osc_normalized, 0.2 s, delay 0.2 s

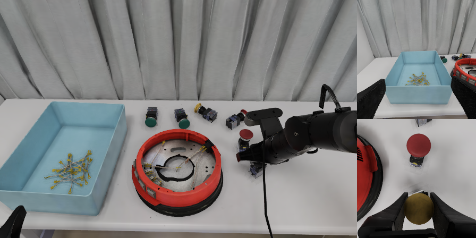R 396 -222 70, 45 8 -89, 19 -98 1, 34. L 185 285 195, 99 -3 -13, -3 -100 -1, 101. Camera -2 -16 552, 75 0 -66, -1 -100 -1

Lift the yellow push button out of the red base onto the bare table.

[0.001, -0.003, -0.005, 0.000, 0.005, 0.002, -0.24, 0.000, 0.000, 0.000, 0.000, 0.000, 0.000, -1.00]
